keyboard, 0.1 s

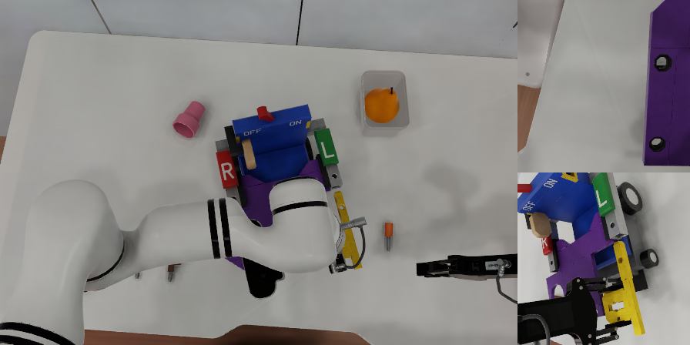R 243 714 77, -71 71 3, 71 71 -3, 17. L 122 795 124, 25 97 6, -22 -1 97, 44. Camera 920, 0 95 30, 100 0 0

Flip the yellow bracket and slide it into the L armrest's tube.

L> f1 w2 x44
